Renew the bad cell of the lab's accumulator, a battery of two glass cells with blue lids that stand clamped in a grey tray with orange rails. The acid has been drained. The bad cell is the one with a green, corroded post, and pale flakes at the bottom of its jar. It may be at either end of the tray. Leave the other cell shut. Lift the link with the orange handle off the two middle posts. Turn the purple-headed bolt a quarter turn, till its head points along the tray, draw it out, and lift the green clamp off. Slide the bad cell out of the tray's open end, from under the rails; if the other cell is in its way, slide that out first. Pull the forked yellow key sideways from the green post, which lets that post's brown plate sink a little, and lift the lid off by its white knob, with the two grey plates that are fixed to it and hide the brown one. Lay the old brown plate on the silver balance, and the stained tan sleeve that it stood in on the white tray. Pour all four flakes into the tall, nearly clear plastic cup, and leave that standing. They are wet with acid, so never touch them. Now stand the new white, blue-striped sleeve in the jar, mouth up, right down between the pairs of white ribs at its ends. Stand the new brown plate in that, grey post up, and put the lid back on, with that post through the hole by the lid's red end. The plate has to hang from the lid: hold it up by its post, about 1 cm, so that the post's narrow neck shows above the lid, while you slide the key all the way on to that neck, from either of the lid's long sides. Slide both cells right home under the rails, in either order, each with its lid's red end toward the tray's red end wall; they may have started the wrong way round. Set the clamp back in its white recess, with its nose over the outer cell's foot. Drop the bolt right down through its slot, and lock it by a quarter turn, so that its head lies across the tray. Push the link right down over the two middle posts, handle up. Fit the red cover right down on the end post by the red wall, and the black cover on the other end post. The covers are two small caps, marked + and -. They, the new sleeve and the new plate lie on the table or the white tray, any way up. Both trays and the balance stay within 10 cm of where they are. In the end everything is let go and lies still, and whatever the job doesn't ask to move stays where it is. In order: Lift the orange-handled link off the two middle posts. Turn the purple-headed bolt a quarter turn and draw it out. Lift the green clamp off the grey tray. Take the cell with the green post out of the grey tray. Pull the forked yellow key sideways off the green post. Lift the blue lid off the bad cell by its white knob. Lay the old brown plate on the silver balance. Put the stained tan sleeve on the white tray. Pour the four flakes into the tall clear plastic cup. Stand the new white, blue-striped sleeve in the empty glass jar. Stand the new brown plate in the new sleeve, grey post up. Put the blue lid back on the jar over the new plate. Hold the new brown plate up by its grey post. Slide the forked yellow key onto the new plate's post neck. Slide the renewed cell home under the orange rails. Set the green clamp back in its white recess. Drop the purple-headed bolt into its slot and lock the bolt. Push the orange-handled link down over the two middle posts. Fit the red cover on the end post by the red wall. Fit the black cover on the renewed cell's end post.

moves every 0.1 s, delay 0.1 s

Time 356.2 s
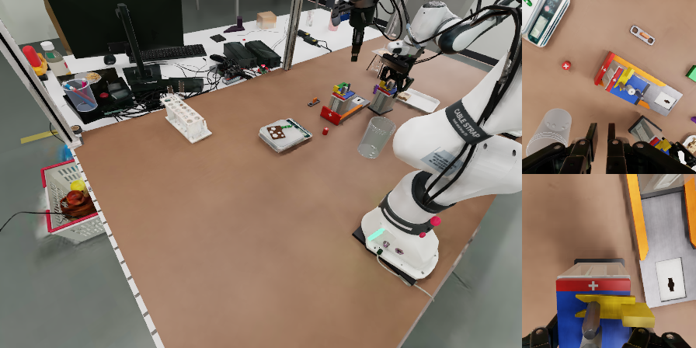C549 R665641503499600500448500585067e769516498 L601594477521597510525485596015e608502355

R475480534500492498490
R472479539500491498490
R475480531500492499490
R474481533501492499490
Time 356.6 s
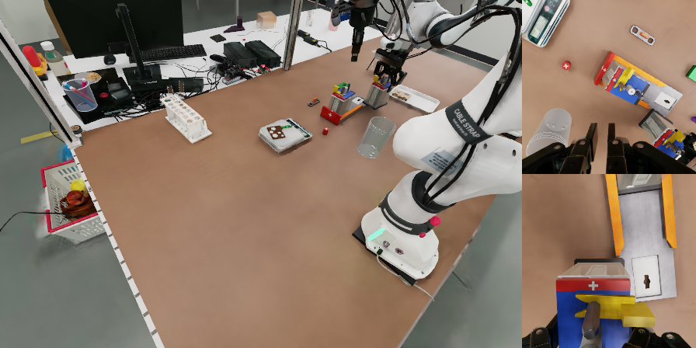C549 R661640513499600499443500582067e766518501 L601594477521597510525485596015e608502355

R473483534501492499490
R474483533501492499490e485514514
R473488532501492499490e483516514
R474492528501492499490
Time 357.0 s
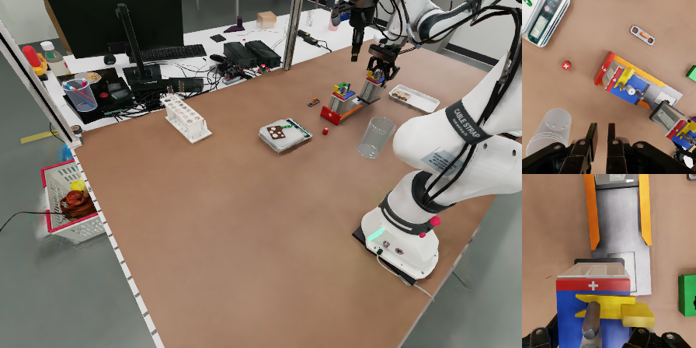C549 R657640523499600499439500579067e762521504 L601594477521597510525485596015e608502355

R478492520501493498490
R481496511502495498490
R484498503502496499490
R486498500501496499490
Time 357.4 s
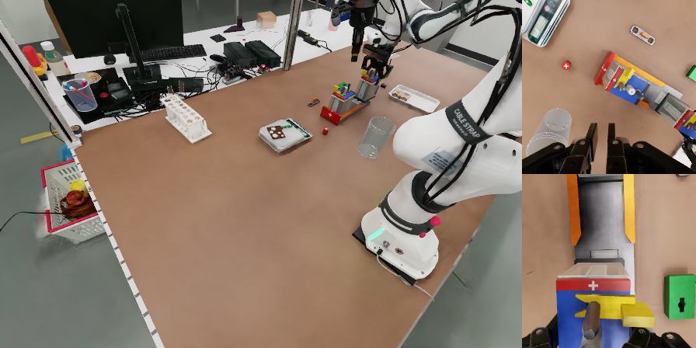C549 R653644529500600499436501577067e758525508 L601594477521597509525485596015e608502355

R487493500501496499490
R487491502501497500490
R487491502501497500490
R488494502501497500490
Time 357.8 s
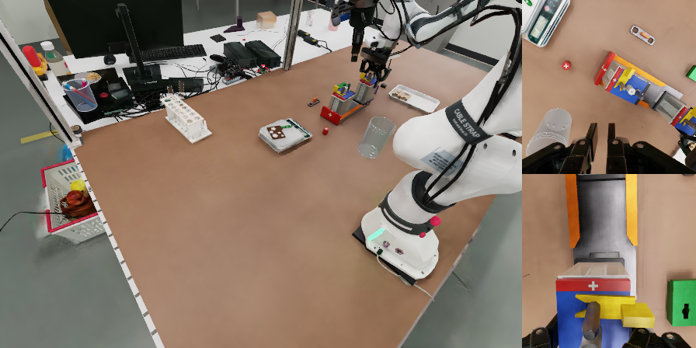C549 R653646529500600499436501577067e757526508 L601594477521597509525485596015e608502355

R489495502501497500490
R489498502501497500490
R490500502501497500490
R489500502501497500490
R489500502502497500490
R489500501
R489500501
R489500501
R489500501
R489500501
R491500501
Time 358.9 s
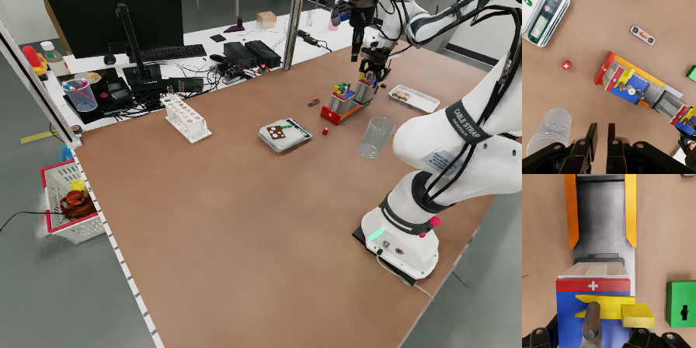C549 R651646529500600499435501576067e756527508 L601594477521597510525485596015e608502355

R494500502
R497500502
R500500502
R501500502
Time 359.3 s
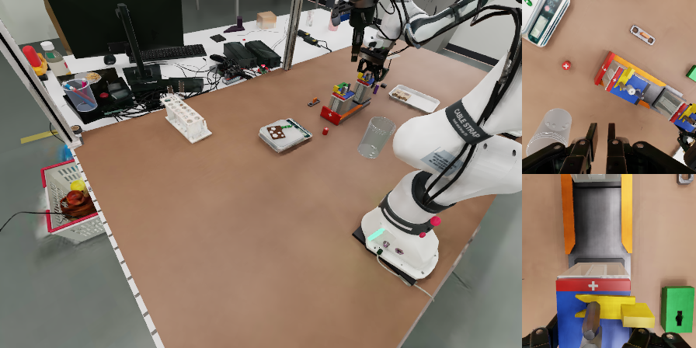C549 R649646529499600499434500575067e755528508 L601594477521597510525485596015e608502355

R502500502
R502500502
R503499500501499499521
R505499499501499499521
R511497503499499500521
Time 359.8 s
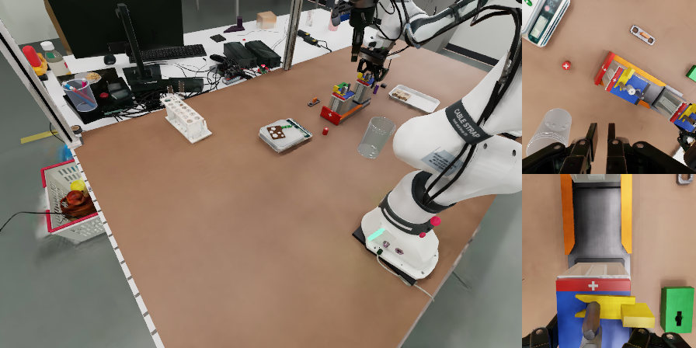C549 R649646529499600499434500575073e755528508 L601594477521597510525485596015e608502355

R517495508498499502516
R525491517495499505507
R534488522492500507500
R540489522490500508500
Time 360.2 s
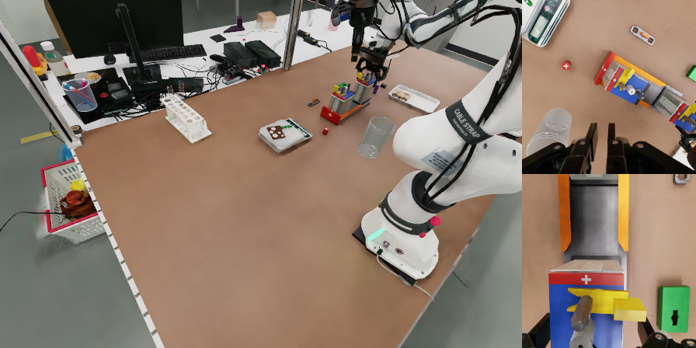C549 R650646533495600497433499574088e757526510 L601594477521597510525485596015e608502355

R542491520490500509500
R534500515491500509500
R527508510491500508500
R520514503492500507500
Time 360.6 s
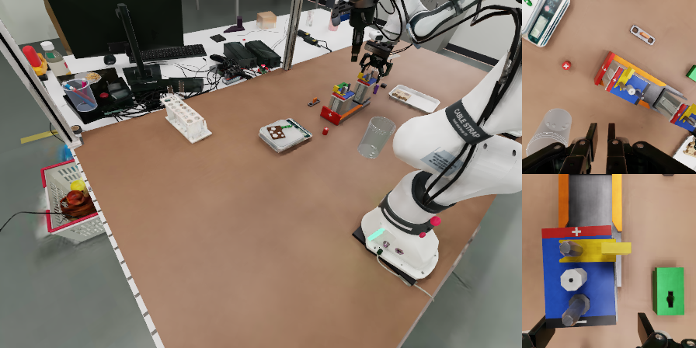C549 R656647540486598488433500574088e762522515 L601594477521597510525485596015e608502355

R516517499494500506500
R514515496496500504460
R512514495497500502460
R508511493498500501460
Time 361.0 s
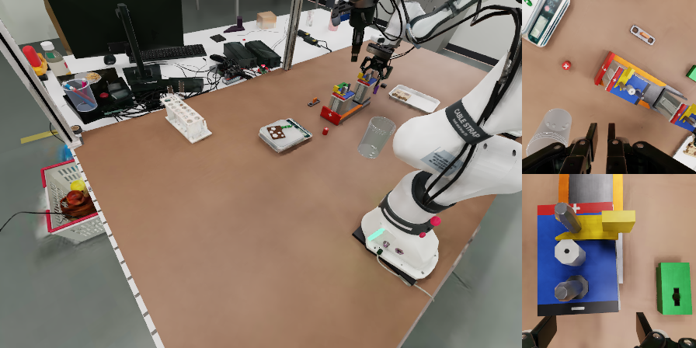C549 R658652541482597484433500574076e762522518 L601594477521597510525485596015e608502355

R505509493499500501460
R500506490499501501465
R496504488499501500475
R491502486499501500484
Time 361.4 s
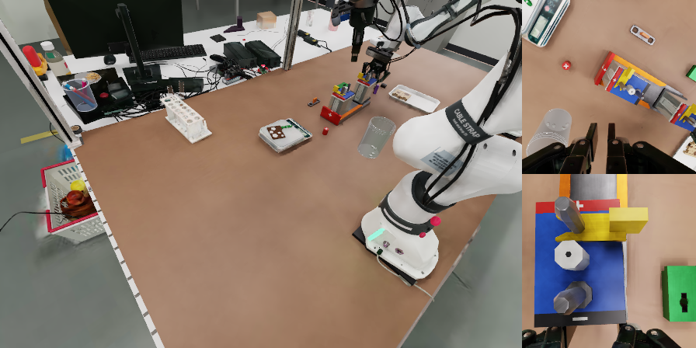C549 R658654539482597483432500574038e761524518 L601594477521597510525485596015e608502355

R485501483499501500494
R479501477
R475501472
R471501466
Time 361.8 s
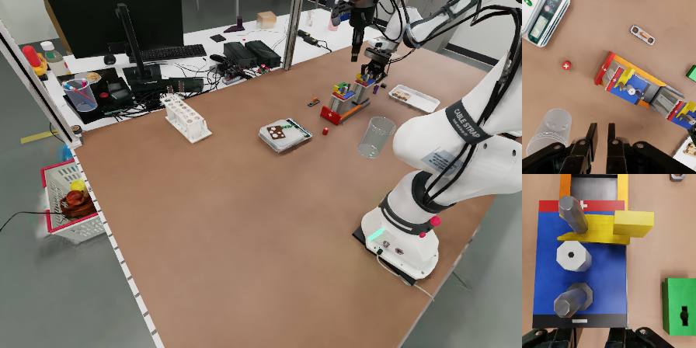C549 R653654535481597483432499573032e759526517 L601594477521597510525485596015e608502355

R470501464
R477501471
R481501476499502498500
R485501481500502497500
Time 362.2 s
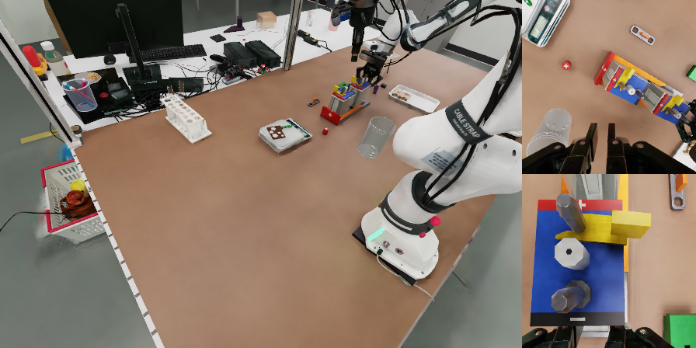C549 R644654527479596482432499573032e755529514 L601594477521597510525485596015e608502355

R488500483500502497500
R491499486500502497500
R493499486500502497500
R496499487501502497500
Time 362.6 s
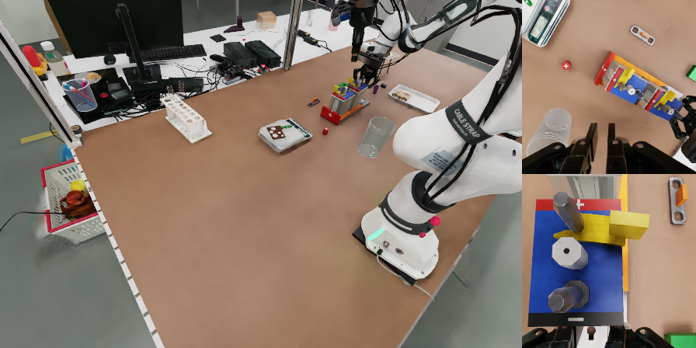C549 R640655523479596482432499574032e753532513 L601594477521597510525485596015e608502355

R497499488501501497500
R498499488501501497500e498502497
R499498487501501497500
R500498486500502497500
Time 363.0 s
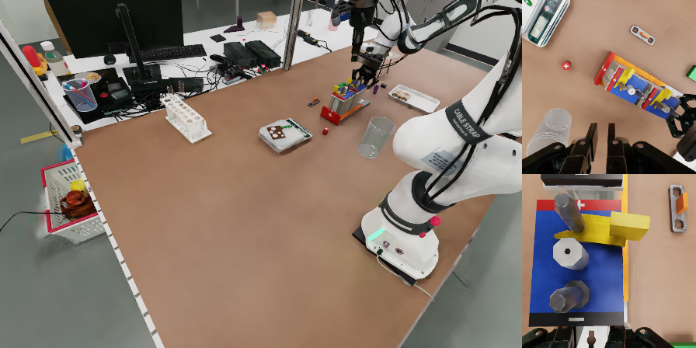C549 R638654521479596483432498573032e752533512 L601594477521597510525485596015e608502355

R501498487500502497500
R501498487
R501498487
R501498487
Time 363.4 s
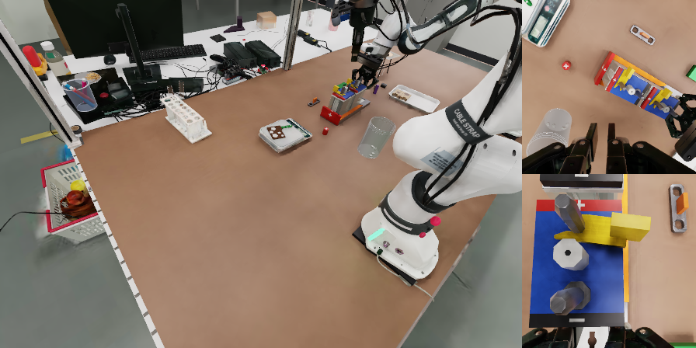C549 R638654521480596483433499574032e752533512 L601594477521597510525485596015e608502355

R500498488
R500498488
R500498488
R500498488
R500498488
R505492492
R509487496
R515480504
R520473512499501499500
R520472526497501500500
R522475536496500501500
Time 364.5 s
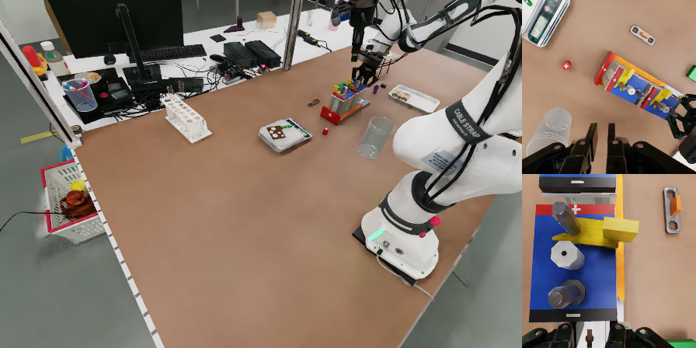C549 R637651523478596484433498574032e753532513 L601594477521597510525485596015e608502355

R518484542494500502534
R512492542492499503534
R508497535492499502531
R501500533492499503522
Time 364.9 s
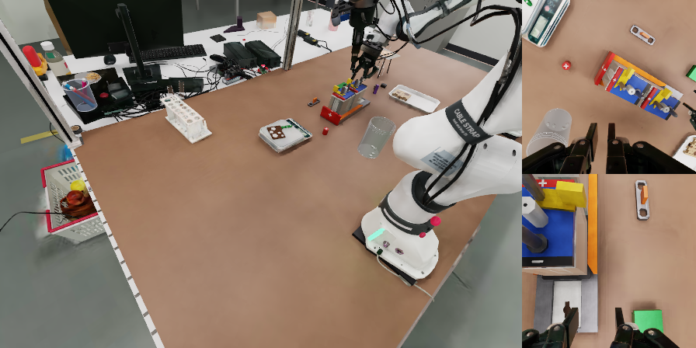C549 R639647538474595481434497575048e756530520 L601594477521597510525485596015e608502355

R494502532492499504513
R490504531492499504505
R490509528492499504500
R491511522493498503500
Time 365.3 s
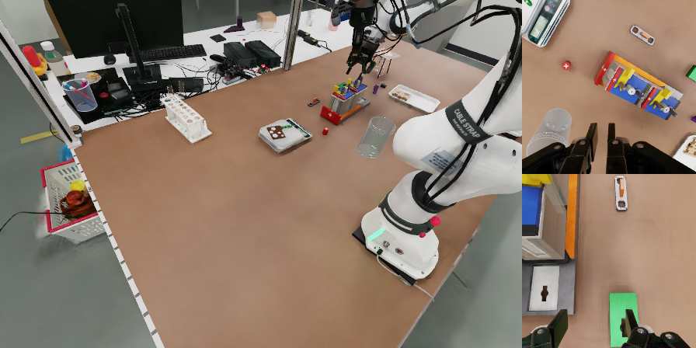C549 R637648552469592475435498576066e755534528 L601594477521597510525485596015e608502355

R492512516494498503500
R493510510494498502500
R495506503495498501500
R497506500496499501500
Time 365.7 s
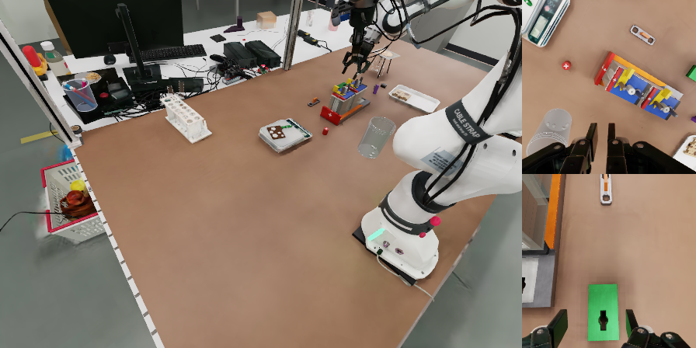C549 R635652558466590472434498576066e754539532 L601594477521597510525485596015e608502355

R499505498496499500500
R500506497496499500500
R501507497497498500500
R501507498497498500500
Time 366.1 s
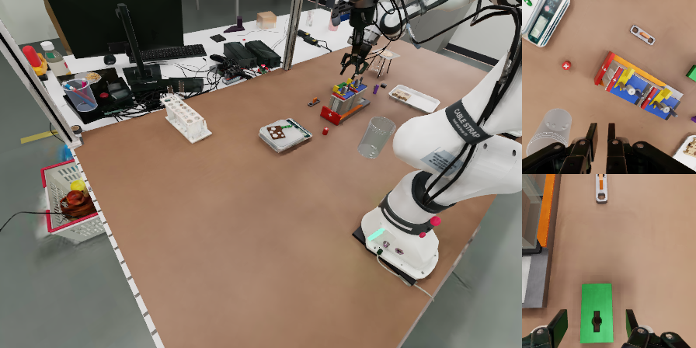C549 R634654559465589471435499576066e753541534 L601594477521597510525485596015e608502355

R501508498497499500500
R502505497497499500500
R502502496497499500500
R502500496
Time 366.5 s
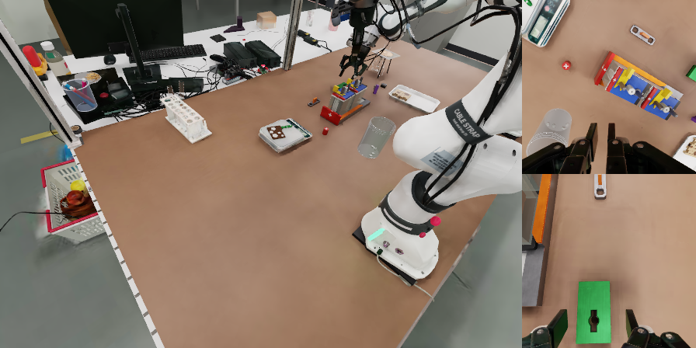C549 R633657560465589471434499575066e752543535 L601594477521597510525485596015e608502355

R502498495
R502498495
R503498495
R503498495
R503499494
R503499494
R503499494
R504499495
R504498495
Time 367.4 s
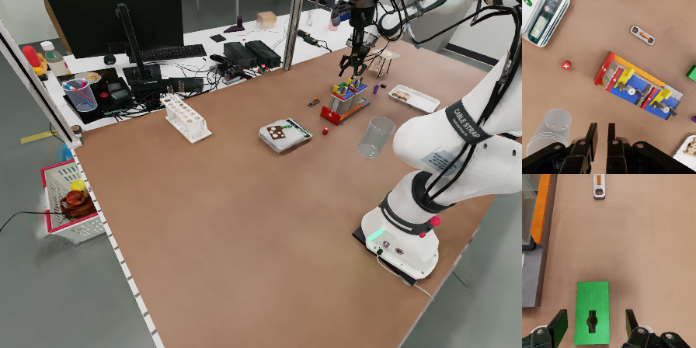C549 R633656560465589471434499576066e752544535 L601594477521597510525485596015e608502355

R504499495
R504499495
R504499495
R504499495
R504499496
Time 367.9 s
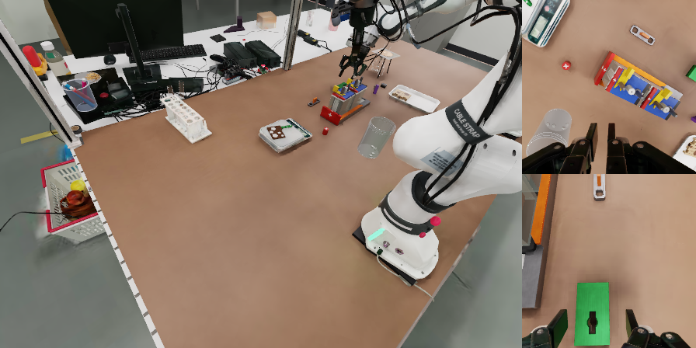C549 R633656560465589470434499575066e752544535 L601594477521597510525485596015e608502355

R504498497
R503498498
R502498498
R502498498
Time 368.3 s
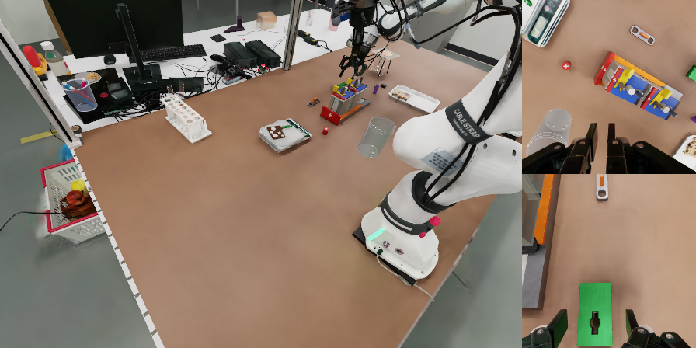C549 R633657559465588469434500575066e752544535 L601594477521597510525485596015e608502355

R502498498
R502498499
R502498499
R502498499
R502498499
R500505500
R498512501
R499520501
R499525501
R500524501
R499521501501500501500
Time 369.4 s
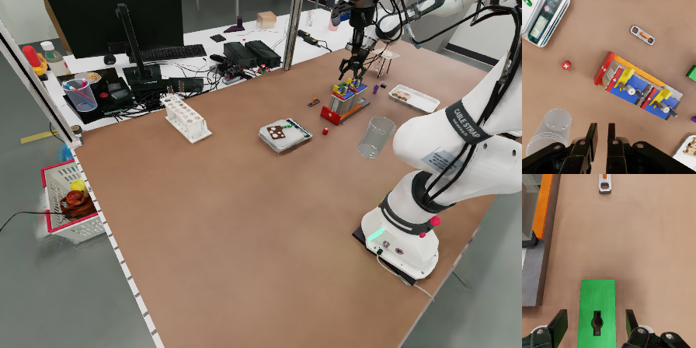C549 R635663558467589467433502574066e751546536 L601594477521597510525485596015e608502355

R498515502
R497511502
R497506502
R497503502
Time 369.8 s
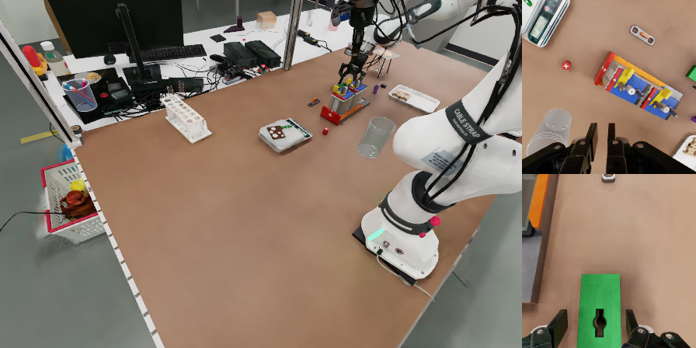C549 R635667558467589467433503574066e750548536 L601594477521597510525485596015e608502355

R497501502
R497501503
R499501502501501502460
R500501502501501502460
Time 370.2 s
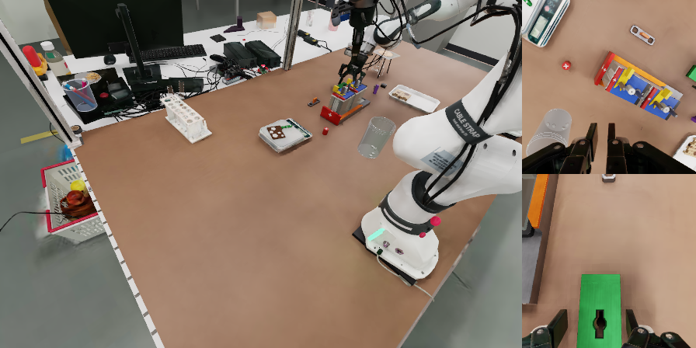C549 R635667558467589467433502574065e750549537 L601594477521597510525485596015e608502355

R503495502501501502460
R506489502502501501460
R510480496502501501460
R512471491502500501460
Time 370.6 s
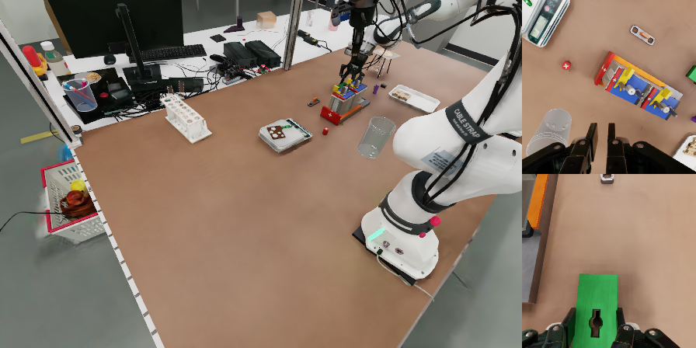C549 R635666558466588467433502574045e751547537 L601594477521597510525485596015e608502355

R520463479502500501460
R527459469
R532465460
R536473456
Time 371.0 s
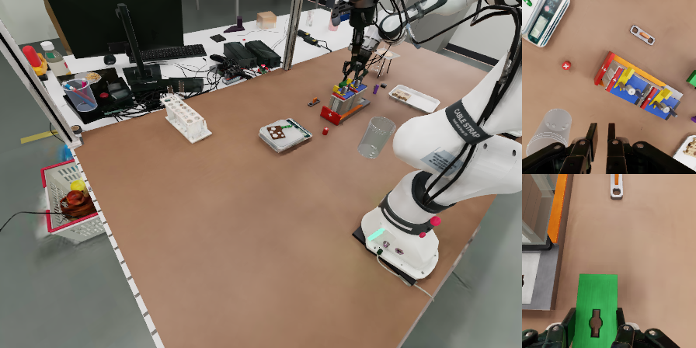C549 R637657551466587465432502573045e754540534 L601594477521597510525485596015e608502355

R536480457503501499490
R537487457503502499490
R535490460504502499490
R530492469504502500490
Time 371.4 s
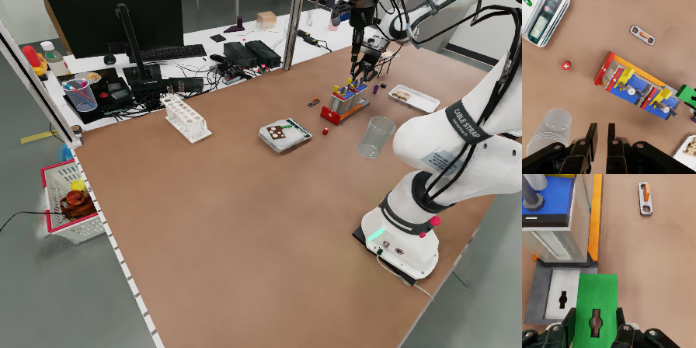C549 R643654539466587465431503573045e757532530 L601594477521597510525485596015e608502355

R524497474504502500490
R518500480503502500490
R514502485503503500490
R509503490503503501490
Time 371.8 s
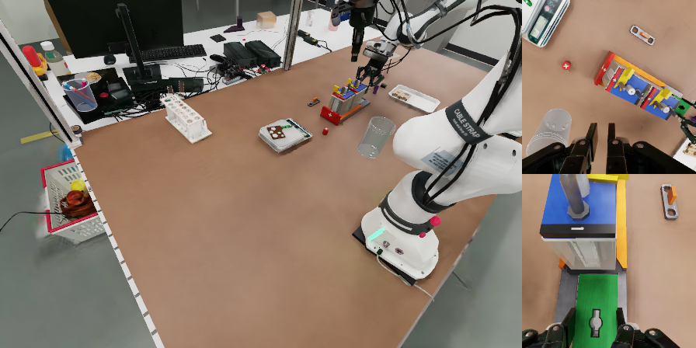C549 R648656529467588465431503572045e759528526 L601594477521597510525485596015e608502355

R505503493503503501490
R503503496503502501490
R501504497503502501490
R499504498503502501490
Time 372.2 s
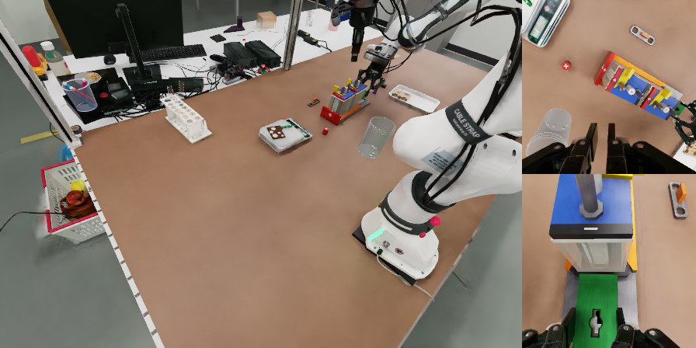C549 R648658527467588465431503573045e759528525 L601594477521597510525485596015e608502355

R498506498503502501490
R497506497503502501490
R497505498503502501490
R497502500503502501490
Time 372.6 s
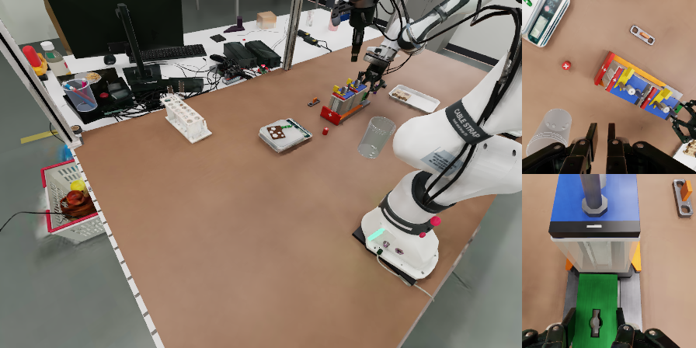C549 R648660526468588466431503573045e758529525 L601594477521597510525485596015e608502355

R496500501502502501490
R496498502502502502490
R496498503502502502490
R496498503502502502490
R496498503503502502490
R496498503503502501490
R497498502502502501490
R497498502502502501490
R497498502502502501490
R497498502502502501490
R497498502502502501490
R497498502502502501490
